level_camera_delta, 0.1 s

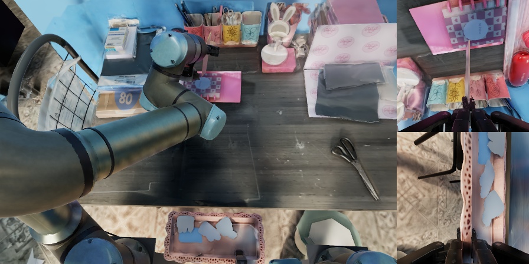R 31 874 24, -1 67 74, 3 -74 67, 11. L -45 646 625, 21 71 68, -95 0 30, 2. Camera 863, -9 89 45, 99 10 0

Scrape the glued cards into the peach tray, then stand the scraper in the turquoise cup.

R500483500500500500489 L500500500500500500498
